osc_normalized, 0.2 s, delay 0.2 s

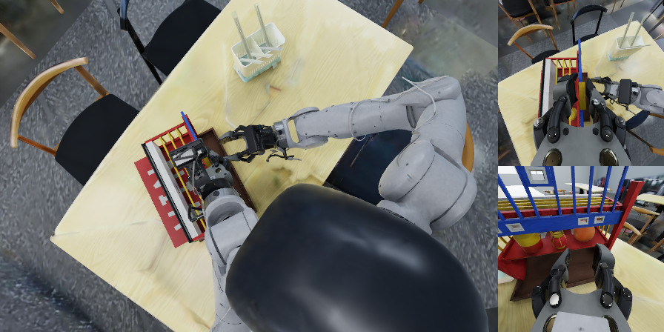R 385 -135 145, 64 76 -7, 77 -64 3, 43. L 382 -79 320, 72 -40 -57, -45 -89 5, 14. Camera 196 -3 1179, 10 -13 -99, -80 -60 0

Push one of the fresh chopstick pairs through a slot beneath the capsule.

[0.064, -0.099, 0.008, 0.010, -0.030, -0.134, 0.39, 0.000, 0.000, -0.140, 0.000, 0.000, 0.000, 0.91]
